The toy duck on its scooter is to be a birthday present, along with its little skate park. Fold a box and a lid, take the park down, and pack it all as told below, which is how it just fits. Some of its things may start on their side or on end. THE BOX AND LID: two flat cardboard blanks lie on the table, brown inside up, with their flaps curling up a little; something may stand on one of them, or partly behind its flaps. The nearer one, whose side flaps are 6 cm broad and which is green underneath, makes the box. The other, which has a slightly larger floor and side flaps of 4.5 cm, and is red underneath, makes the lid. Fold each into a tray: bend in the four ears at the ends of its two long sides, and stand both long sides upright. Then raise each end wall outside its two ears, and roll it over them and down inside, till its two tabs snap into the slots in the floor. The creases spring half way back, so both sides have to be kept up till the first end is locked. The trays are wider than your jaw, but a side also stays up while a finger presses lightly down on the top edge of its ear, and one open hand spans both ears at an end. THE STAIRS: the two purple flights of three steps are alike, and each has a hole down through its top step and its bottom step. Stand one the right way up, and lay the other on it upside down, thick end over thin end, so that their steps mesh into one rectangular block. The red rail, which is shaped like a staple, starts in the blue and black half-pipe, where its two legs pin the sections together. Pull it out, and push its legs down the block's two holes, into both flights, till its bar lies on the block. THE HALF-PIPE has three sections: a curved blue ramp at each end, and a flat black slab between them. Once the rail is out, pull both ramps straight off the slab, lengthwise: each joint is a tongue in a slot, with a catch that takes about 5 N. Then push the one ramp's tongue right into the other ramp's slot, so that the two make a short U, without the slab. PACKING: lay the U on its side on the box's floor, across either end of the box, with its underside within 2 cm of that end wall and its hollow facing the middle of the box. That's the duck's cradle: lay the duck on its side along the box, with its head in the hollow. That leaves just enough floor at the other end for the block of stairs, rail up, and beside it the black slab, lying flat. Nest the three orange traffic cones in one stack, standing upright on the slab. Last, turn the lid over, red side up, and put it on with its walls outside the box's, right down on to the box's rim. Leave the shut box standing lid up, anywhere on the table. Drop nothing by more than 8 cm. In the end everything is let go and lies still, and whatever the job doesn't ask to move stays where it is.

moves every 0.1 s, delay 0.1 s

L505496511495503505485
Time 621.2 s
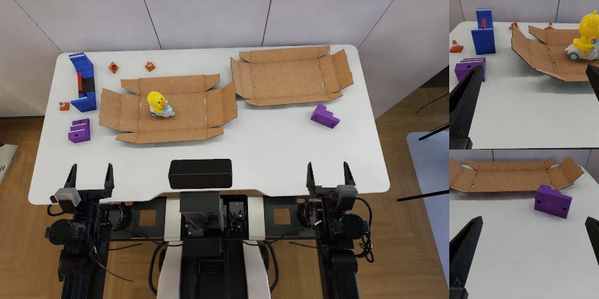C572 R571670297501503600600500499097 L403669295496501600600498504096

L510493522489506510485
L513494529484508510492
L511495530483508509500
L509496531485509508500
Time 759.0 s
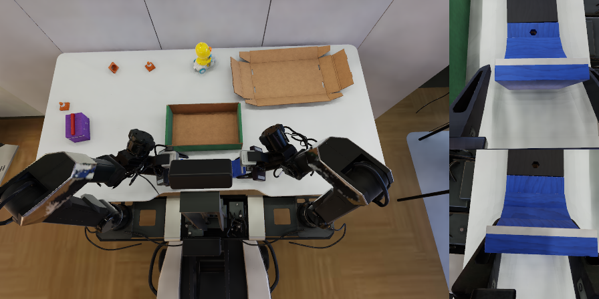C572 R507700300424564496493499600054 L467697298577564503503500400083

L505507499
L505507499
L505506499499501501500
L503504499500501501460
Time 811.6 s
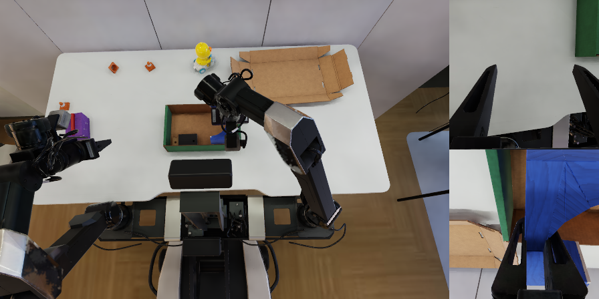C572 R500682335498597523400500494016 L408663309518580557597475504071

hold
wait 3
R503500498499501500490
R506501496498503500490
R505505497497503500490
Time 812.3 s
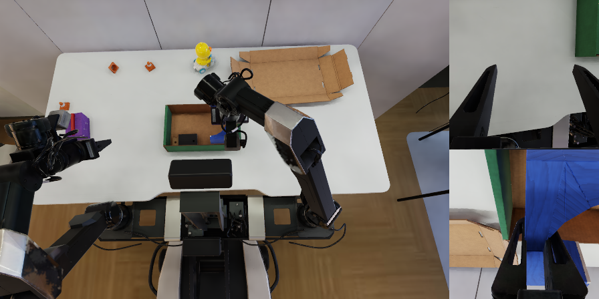C572 R500682335498597523400499495016 L408663309518580557597475504071

R503508498497501500490
R502513499497501500490
R501517500497501499490
R501520500495500499490
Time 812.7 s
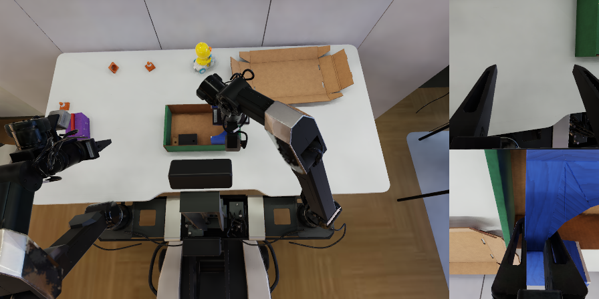C572 R501684334498598520400499497016 L408663309518580557597475504071

R501521501493500500490
R502517501495501499490
R502513501497501499490
R501511500497500500490
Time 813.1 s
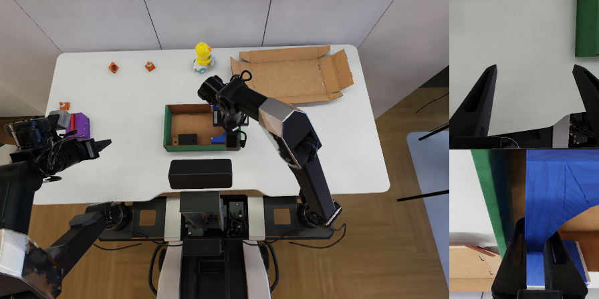C572 R501691335499599514400499498016 L408663309518580557597475504071

R501508500
R502508500
R502508500498500499490
R501508499
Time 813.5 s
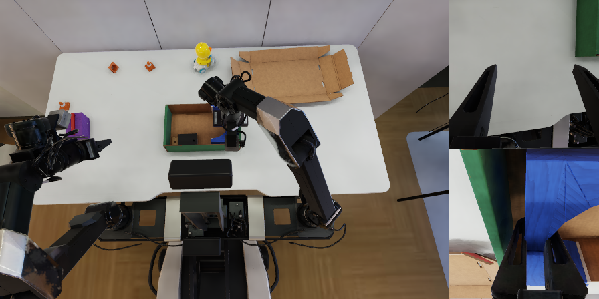C572 R501693335498599512400499498016 L408663309518580557597475504071

R501509499
R501509499
R501508499
R501505499
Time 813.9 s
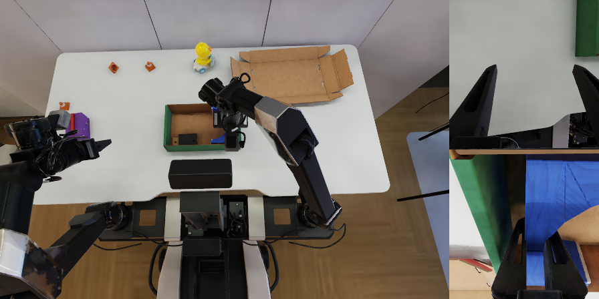C572 R501696335499599511400499498016 L408663309518580557597475504071

R501503499
R501503499
R501503499
R501503499
R501502499
R501502499
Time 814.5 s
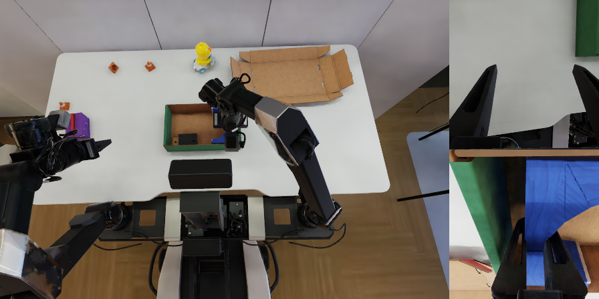C572 R501696335499599511400499498016 L408663309518580557597475504071

R501502499
R501502499
R501502499
R501502499
R501502499
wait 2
R500501499499500500514
R500500500499500500508
R500500500499500500505
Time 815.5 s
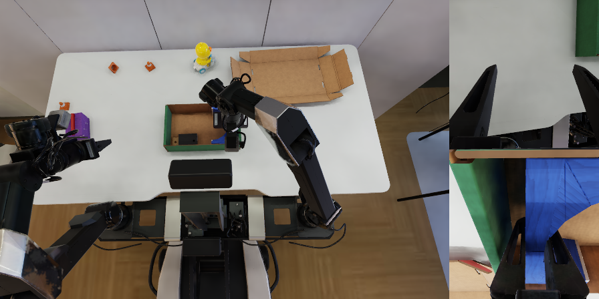C572 R501697335498599510400499498021 L408663309518580557597475504071

R500497501
R500495502
R499495502
R499496502
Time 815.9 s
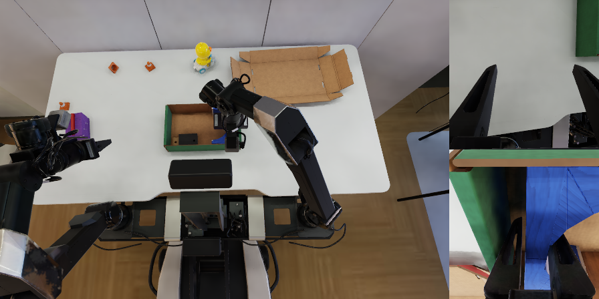C572 R501698335499600509400499498023 L408663309518580557597475504071

R499497501
R499498501
hold
hold
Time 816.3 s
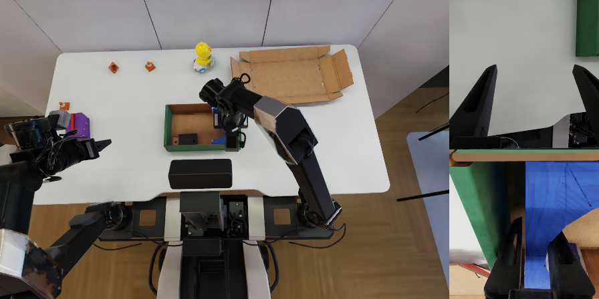C572 R501697335499600509400499498023 L408663309518580557597475504071

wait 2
R500484500
R500468500
R498469502
R498479502
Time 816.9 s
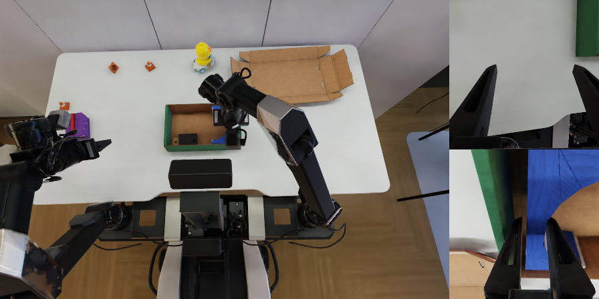C572 R501690335499600509400499498023 L408663309518580557597475504071

R488491502503500499500
R478499502504500498500
R470503501505499498500
R469503501505499497500
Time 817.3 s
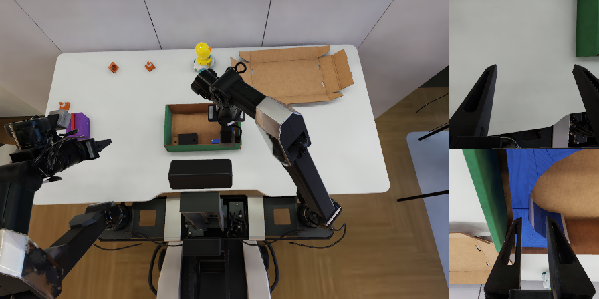C572 R496685336500599514400500499023 L408663309518580557597475504071

R481515501502499495500
R493529500499499492500
R502533499497500489500
R503531498496500488500
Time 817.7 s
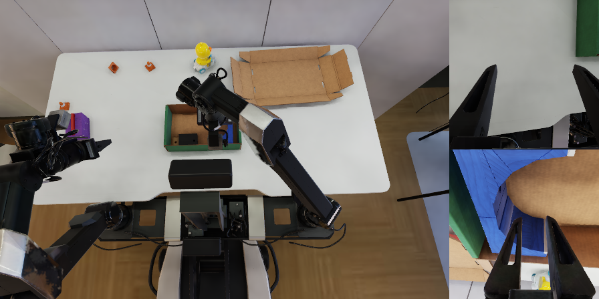C572 R491691336507598517400507498023 L408663309518580557597475504071

R500519498498500493500
R498512499
R499508499
R507505498499500499500
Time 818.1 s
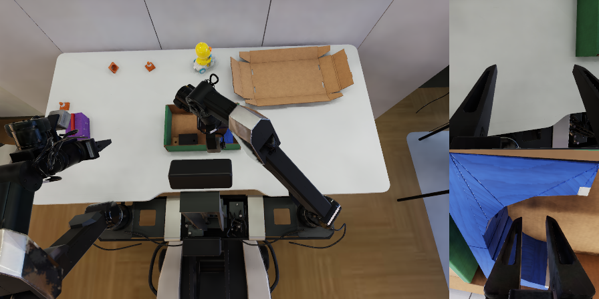C572 R491698336515598514401515499023 L408663309518580557597475504071

R512503498498500498500
R513501499498500497500
R508501500
R507502499
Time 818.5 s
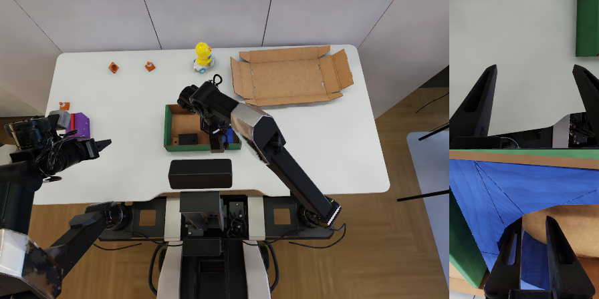C572 R494699336517598513401517499023 L408663309518580557597475504071

R508502499498500499500
R510501500498500498500
R510501500
R510501499498500498500
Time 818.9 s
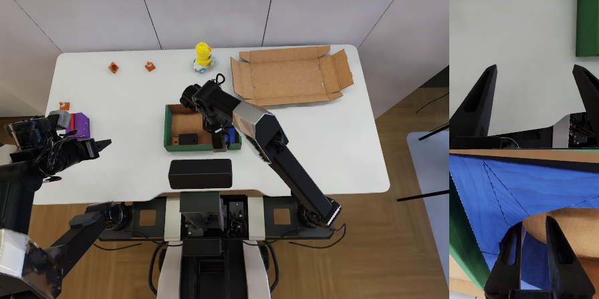C572 R496699336517598512402518498023 L408663309518580557597475504071

R508501499
R505502499
R502502499
R502502499
